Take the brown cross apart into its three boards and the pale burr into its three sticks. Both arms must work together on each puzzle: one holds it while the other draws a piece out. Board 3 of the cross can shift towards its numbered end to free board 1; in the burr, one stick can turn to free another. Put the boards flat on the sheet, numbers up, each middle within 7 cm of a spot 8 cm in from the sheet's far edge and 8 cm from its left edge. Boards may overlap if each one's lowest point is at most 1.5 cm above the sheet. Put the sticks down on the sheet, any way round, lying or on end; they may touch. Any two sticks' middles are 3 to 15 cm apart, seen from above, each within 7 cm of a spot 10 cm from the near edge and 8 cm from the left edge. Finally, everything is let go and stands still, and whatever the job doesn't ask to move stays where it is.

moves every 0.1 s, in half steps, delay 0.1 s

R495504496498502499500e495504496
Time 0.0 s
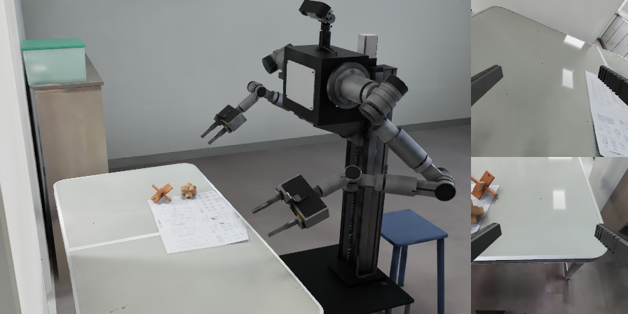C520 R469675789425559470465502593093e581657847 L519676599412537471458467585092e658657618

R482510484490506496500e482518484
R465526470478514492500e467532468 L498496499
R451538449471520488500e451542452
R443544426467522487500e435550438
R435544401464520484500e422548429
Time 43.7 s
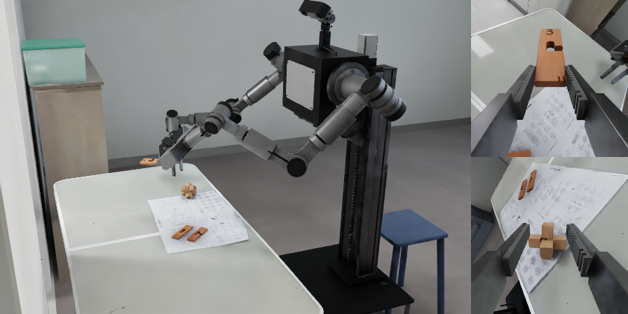C520 R445690734514549414429566526036e500657822 L436655670441557557549469582027e547640622

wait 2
L501508493500500503490e505506497
L506532478499502504490e521522492
L514564459499502507490e537542485
L524590439498500511490e559560478
L537612421494498513490e578568475
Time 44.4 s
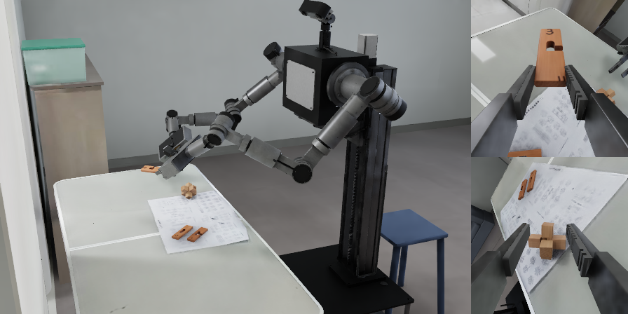C520 R445690734514549414429566526036e500657822 L439666662438554557552473581027e555647619

L548622409490498515490e589568474
L559626403487498515490e596564475
L567622405485496514490e600556476
L571610410482494511490e598546479
L569592422482496508490e585534484
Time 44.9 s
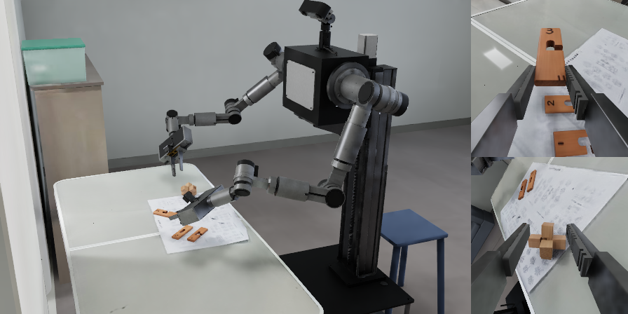C520 R445690734514549414429566526036e500657822 L452694640430551550553490584027e575661613

L556566440486498507490e566522489
L534540464492498503490e541512493
L513516488e515504498
L501502498
L500500500
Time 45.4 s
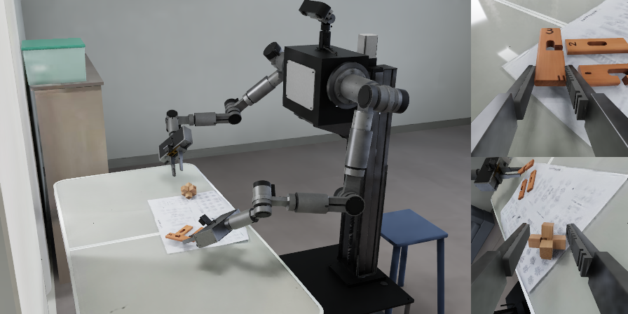C520 R445690734514549414429566526036e500657822 L461706629427552544551500586027e587666611

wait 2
L500502500
L500506500
L500508500
L500508500
L500506500
L500506500
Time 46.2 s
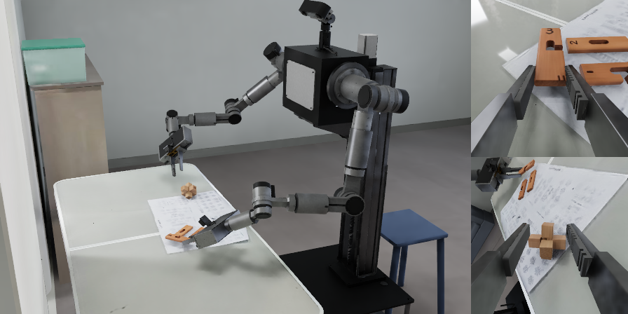C520 R445690734514549414429566526036e500657822 L461707628427552543551500586027e587666611

L500508500
L500508500
L500508500
L500506500
hold
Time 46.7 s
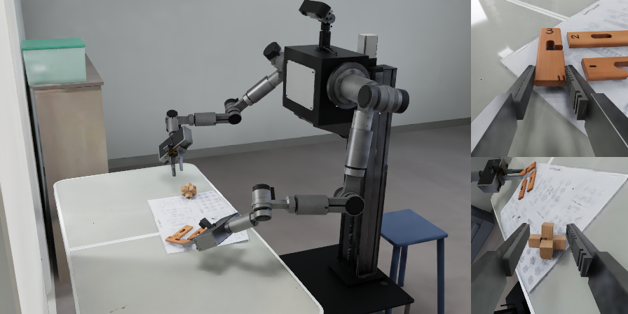C520 R445690734514549414429566526036e500657822 L461709628427552543551500586027e587666611

hold
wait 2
L500502500500500500514
L500502500500500500509
L500500500500500500507
hold
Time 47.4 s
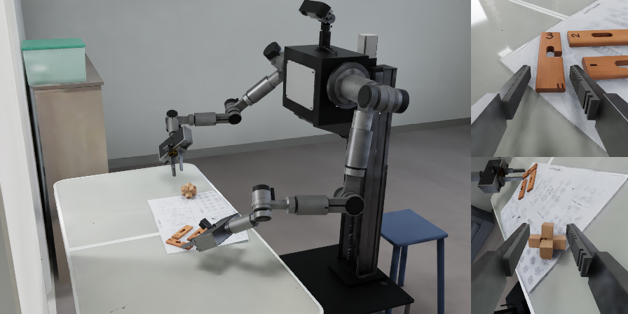C520 R445690734514549414429566526036e500657822 L461709628427552543551500586037e587666611

hold
hold
L500488500
L500476500
L500482500
L500482500
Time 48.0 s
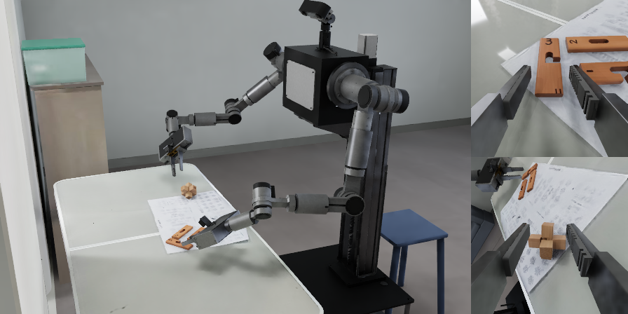C520 R445690734514549414429566526036e500657822 L461707629427552544551500586037e587666611

L500476500
L500482500
L501494498
hold
hold
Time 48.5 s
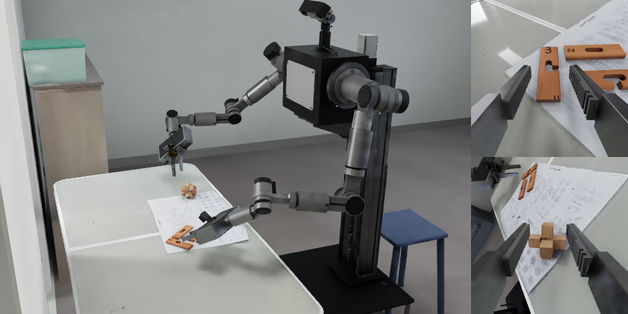C520 R445690734514549414429566526036e502658822 L462703629427552544551500586037e588666611

hold
R519528487500502500500e523516499
R555574468499506502500e567544500
R568582464499508502500e579548500
R540540482e543524500
R511508496
hold
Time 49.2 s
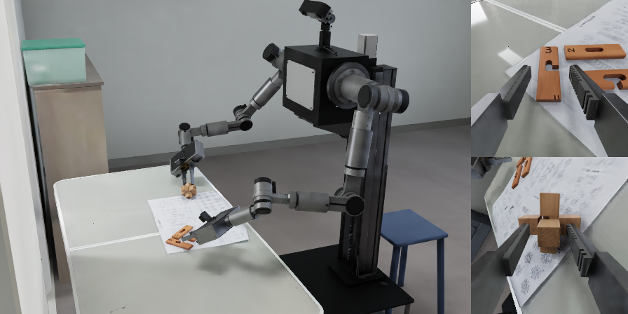C520 R455703729511549413430565528036e512664822 L462703629427552544551500586037e588666611

hold
hold
R499500502499502502464
R499502504497504503464
R500504503499504502474
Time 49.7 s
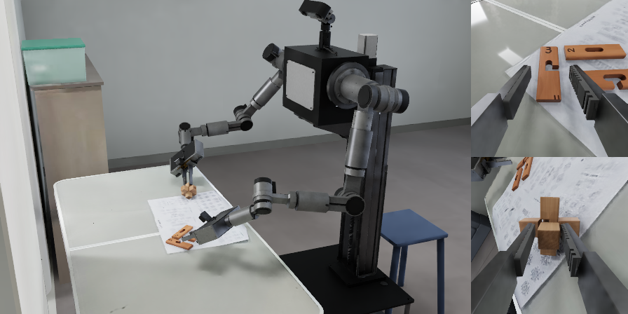C520 R455702729509548413429565529018e512665823 L462703629427552544551500586037e588666611

R500502500499502502483
R500488500500500500483
R499476502500500500483
R500482500
R500482500
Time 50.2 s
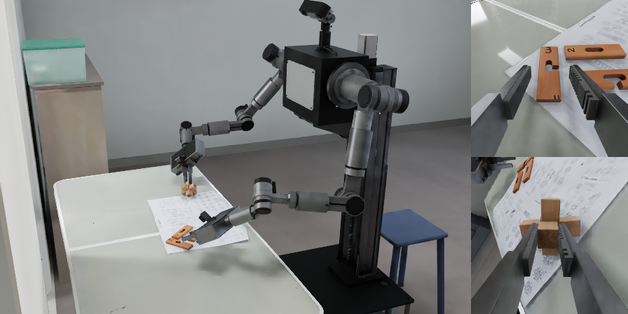C520 R455700729508548413429565529018e513665824 L462703629427552544551500586037e588666611

R500474500
R500480500
R500482500
R500476500
R500482500
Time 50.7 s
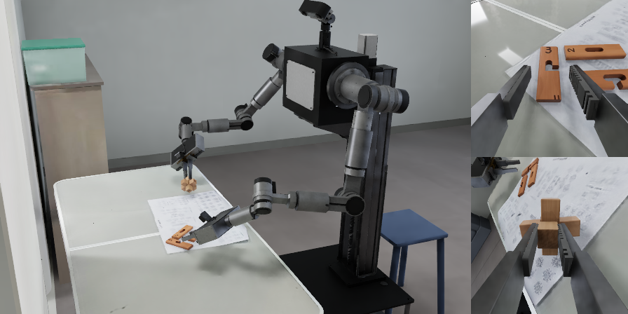C520 R455695729508548413429565529018e513665824 L462703629427552544551500586037e588666611

R499494502
hold
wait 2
R508500491500496503490e500500494
R526504470503486508490e491500476
R547508443511472518490e484498454
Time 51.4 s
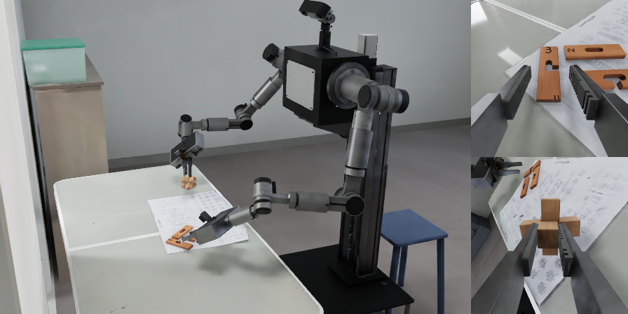C520 R456693728509549413428563528018e512664823 L462703629427552544551500586037e588666611

R567508420516458527490e476494431
R579506410519446536490e472488414
R585502409523440541490e469480401
R579496415526436549490e472472393
R569490425528434556490e476462388
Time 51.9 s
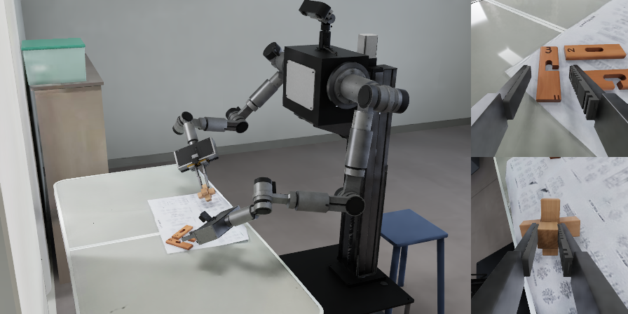C520 R475695707527569433406535498018e506661803 L462703629427552544551500586037e588666611

R553480437528436559490e481454388
R535470448528440562490e489450392
R518458458528446562490e496446398
R506450466527452558490e501446408
R500446473523462552490e506450423
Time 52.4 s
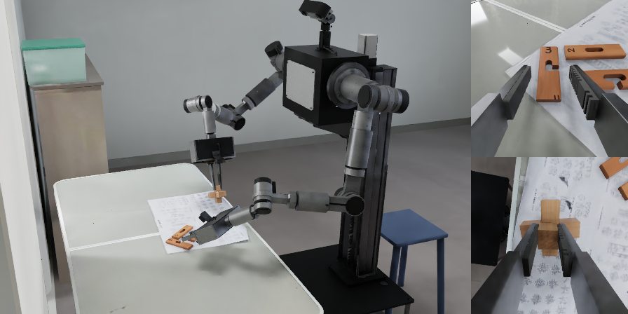C520 R485689693509594467415490448018e502649776 L462703629427552544551500586037e588666611

R497446479520472544490e509458438
R498456485515478534490e508466454
R498472490508488521490e505480476
R498488496502496507490e502492491
hold
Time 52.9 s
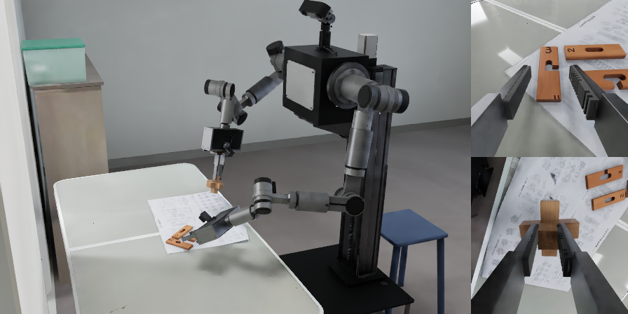C520 R485678689485597480433475430018e504640763 L462703629427552544551500586037e588666611

hold
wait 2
L505502510497502500500e503502503
L515502534492508501500e513506506
L531502567486514501500e522512511
L547498595482518503500e535516518
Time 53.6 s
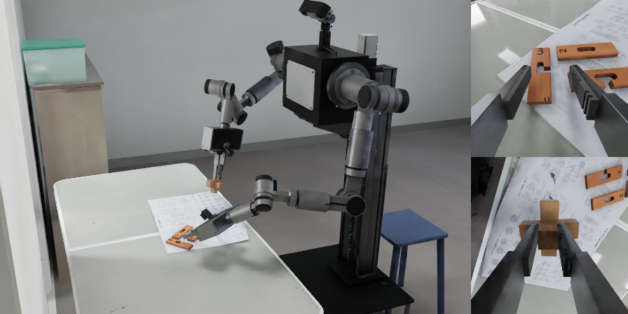C520 R485678689485597480433475430018e504640763 L464703634428554544554504584037e590667612

L560486614482520505500e543518521
L566468625484520510500e548518524
L571450626488518514500e551518526
L572436619494516516500e550516528
L569426603498512517500e549512527
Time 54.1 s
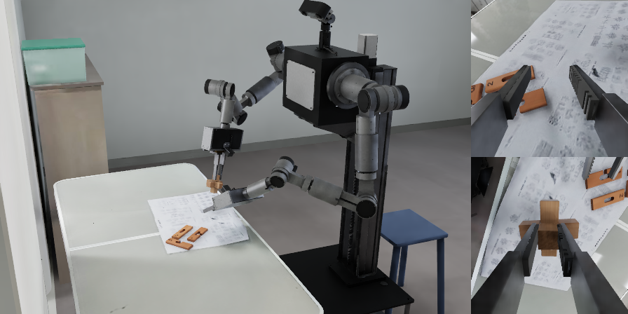C520 R485678689485597480433475430018e504640763 L480694664431554549567520572037e600671617

L561424580502506515500e541510523
L546436554505502510500e532506518
L527462529503502505500e518504510
L509486511e507502504
hold
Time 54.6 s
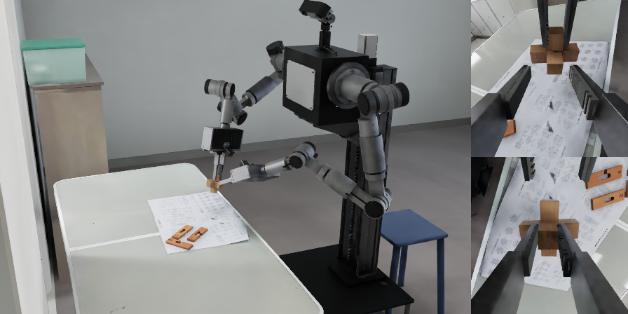C520 R485678689485597480433475430018e504640763 L492678681429546553568526569037e609673622

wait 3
L491506511502502504500e503500503
L472522529508504509500e500500503
L461534535512504513500e500500503
L469528523509500511500e499500502
L486512509505498504500e500500500
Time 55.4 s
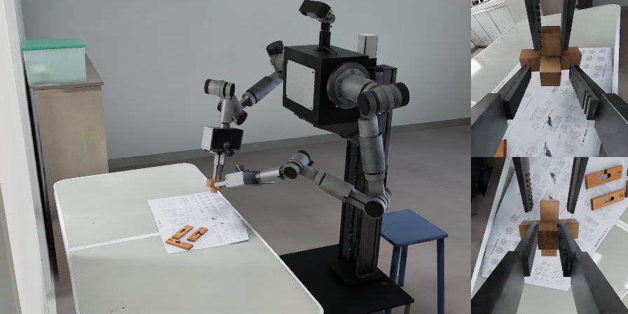C520 R485678689485597480433475430018e504640763 L485684686427537557567527569037e609673622

L496502502
hold
hold
hold
L503496500502502504463
L503494500503502505463
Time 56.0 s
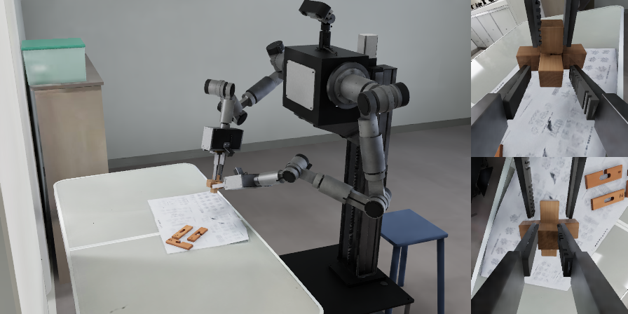C520 R485678689485597480433475430018e504640763 L485684686426536557567527570032e609673622

L503498500502500501473
L500500500500500500483
L500500500500500500483
L500500500500500500483
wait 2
R500500500498516496490
R499502502495532493490
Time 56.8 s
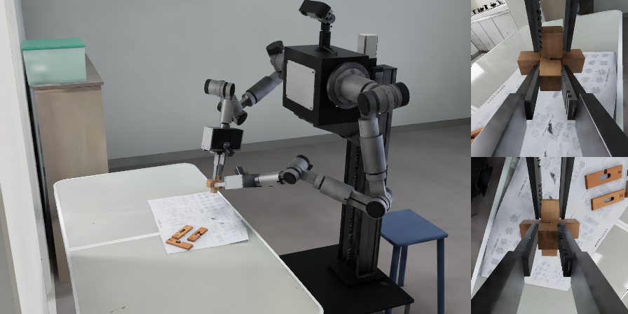C520 R485678689485597480432475431018e504640763 L485683686426534558566527570018e609673621

R500502503495536493490
R500502503495536490490
R500500500494536492490e532510485
R499500502494536492490e534512485
R503502503495536490490
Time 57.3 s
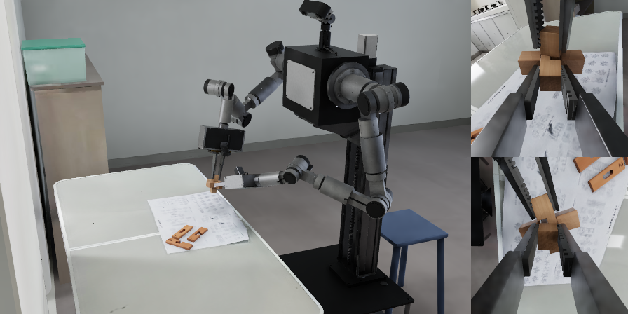C520 R484678690485597480411478459018e509642761 L485683686426534558566527570018e609673621

R502502501495536490490
R500500500494536492490
R500500503495536493490
R500502503495536493490
R502502501494536492490
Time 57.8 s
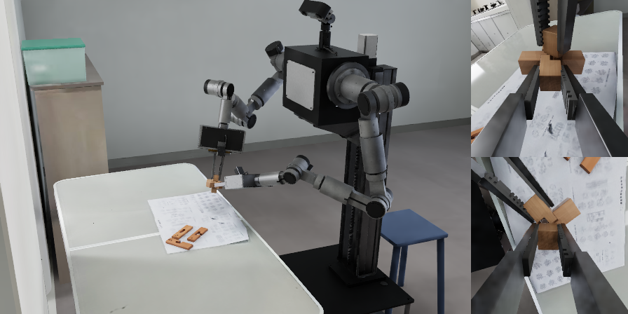C520 R484678690486597480402484493018e513643759 L485683686426534558566527570018e609673621

R502500501495536490490
R500500503495536490490e523502489
R499500502494536492490e525504490
R502502501494536492490
R502502501494536492490
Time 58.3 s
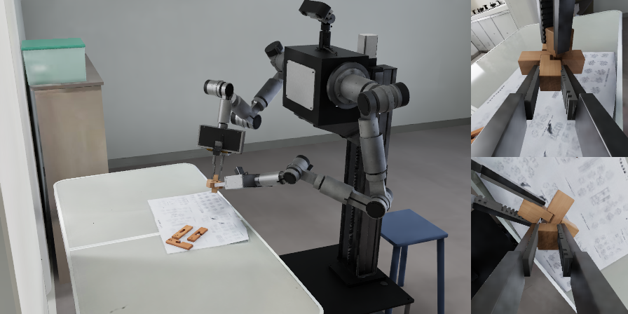C520 R484679691487597480404492527018e518644757 L485683687426534558567527569018e609673621

R502502501494536492490
R502502501497536492490
R502500501497536492490
R502500501494536492490
R502502501494536492490
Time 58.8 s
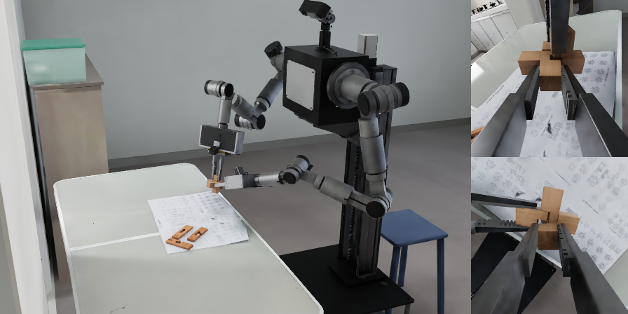C520 R484679691487597480419501559018e522644755 L485683687426534558567527569018e609673621

R502502501497520495490e497502503
Re490500505
hold
hold
hold
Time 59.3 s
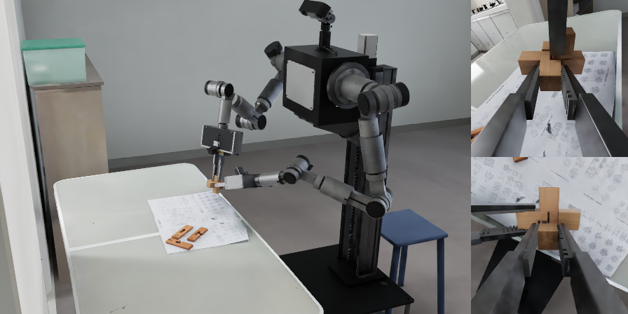C520 R484679691488597480427505568018e523644755 L485683687426534558567527569018e609673621

L500502500
L500504500
L498504499
L498506499
L498506499
L501504496
L504504495
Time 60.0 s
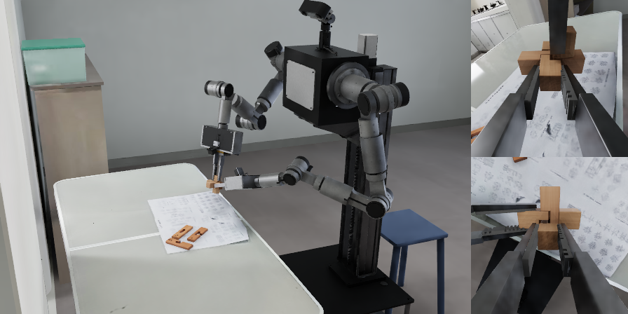C520 R484679691488597480427505568018e523644755 L485684687426533558567527570018e609673621

L501506498
L498508499
L496508499
L496506499
L499506502
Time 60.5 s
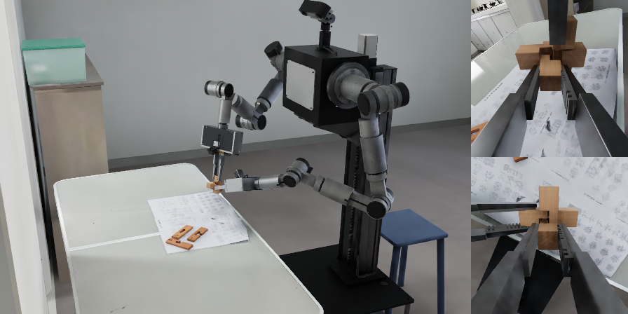C520 R484679691488597480427505568018e523644755 L485686686426534558567527569018e610672620

hold
hold
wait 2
L498506499
L497512497
L498510499
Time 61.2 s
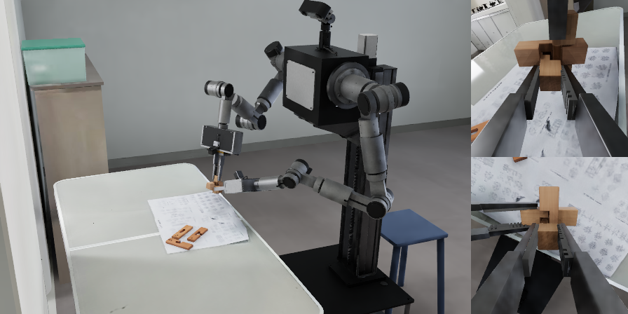C520 R484679691488597480427505568018e523644755 L485687686426534558567527569018e610672620

L498510499
L497510497
L500510497
L497506495
L494504495
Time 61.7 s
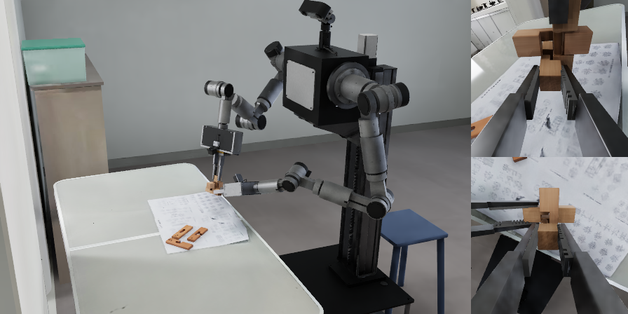C520 R484679691488597480427505568018e523644755 L484689686426534558567527569018e609672619

L494500495
L495500493
L495500496
L495500496
L495500496
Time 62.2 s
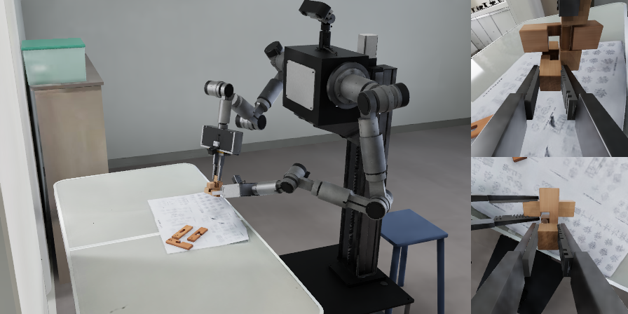C520 R484679691488597480427505568018e523644755 L483690684426534558567527569018e608672617

L495500493
L495498493
L494498495
L495498496
L495498496
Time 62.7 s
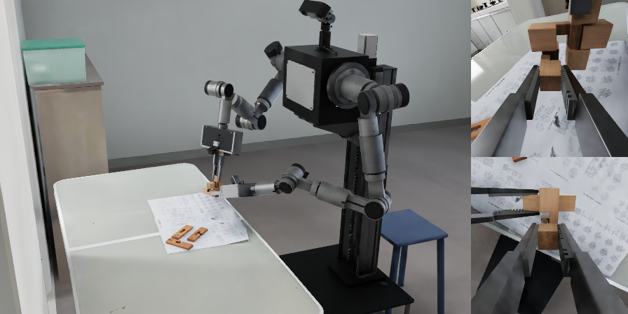C520 R484679691488597480427505568018e523644755 L482690683426534558567527569018e607671616

L494500495
L495500496
hold
hold
hold
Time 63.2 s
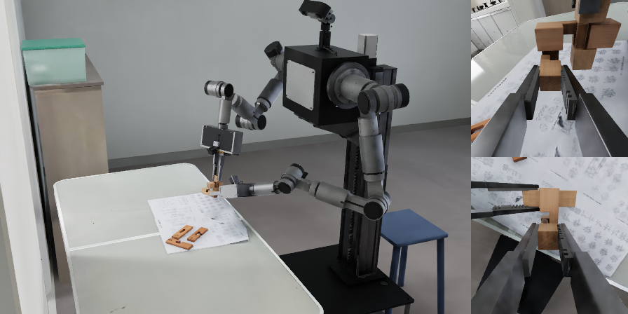C520 R484679691488597480427505568018e523644755 L481689682426534558567527569018e607671614

hold
L502510483503498497490e505498491
L506534439509488487490e521492476
L512558386516478479490e540486458
L518568351520472477490e550480448
L521558340520468477490e550476446
L519542357516470482490e542476455
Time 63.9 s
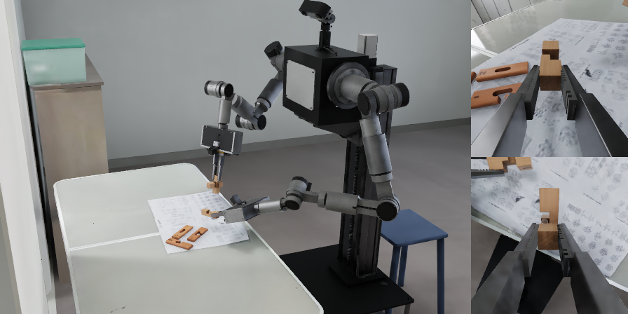C520 R484679691488597480427505568018e523644755 L484702652421539548554506584018e614667605

L514522408511482491490e526482470
L506510466505494497490e511492488
L501502493
hold
hold
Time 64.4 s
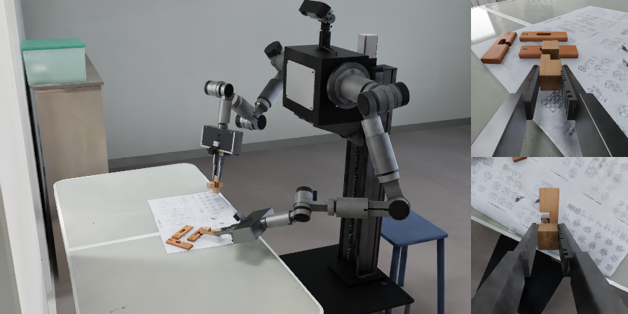C520 R484679691488597480427505568018e523644755 L485705640419540543547500588018e619665600

hold
L502504501
L502506501
L500508500
L500508500
L500506500
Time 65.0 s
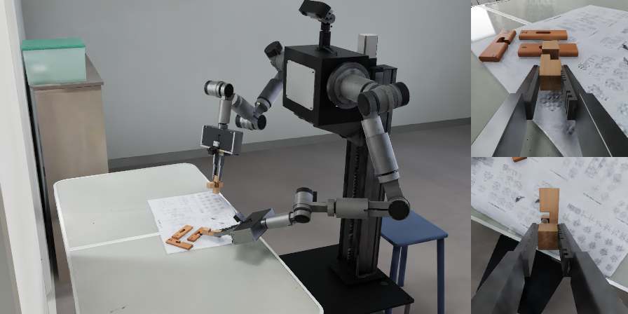C520 R484679691488597480427505568018e523644755 L485706640419540543547500588018e619665600

L500506500
L500508500
L500508500
L500506500
L500506500
